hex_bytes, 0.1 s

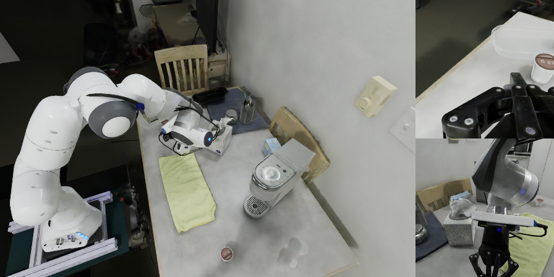R -232 858 785, -70 46 55, 62 -2 79, 0. Camera 954, 0 76 65, 100 0 0

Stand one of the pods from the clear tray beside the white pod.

8118758498127967FD8BC
